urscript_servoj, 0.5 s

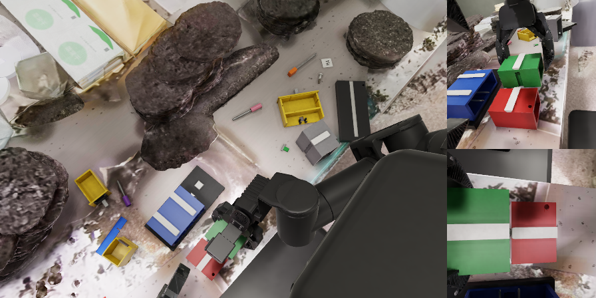R joints -9 -24 68 -116 51 63 69, 210 7 48, -3 25 -97, 99 10 -1, 88. L joints -92 73 -158 -119 -61 8 20, 229 155 146, 27 -79 -56, 0 58 -82, 108. Camera 178 68 946, 22 -23 -95, -72 -69 0
servoj([-0.1598, -0.4272, 1.1818, -2.0238, 0.8815, 1.1072, 1.2042]) # right
rq_move(47) # right
servoj([-1.5998, 1.2708, -2.7607, -2.0839, -1.0662, 0.1441, 0.3475]) # left
rq_move(0) # left

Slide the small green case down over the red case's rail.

servoj([-0.1510, -0.4218, 1.1671, -2.0176, 0.8705, 1.1002, 1.1909]) # right
rq_move(135) # right
rq_move(1) # left
